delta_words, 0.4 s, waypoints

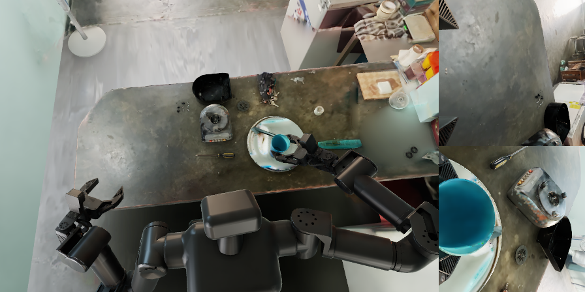R 233 1045 336, -64 61 47, 60 0 80, 74. L -443 998 170, 24 58 78, 96 0 -29, 103. Camera 1136, -1 95 30, 100 2 0

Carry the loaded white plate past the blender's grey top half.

R right 42 up 44 near 29 tipaway 2 ccw 2 tipright 1 open 29 L right 114 down 19 away 25 tipaway 12 cw 18 tipleft 12 close 16
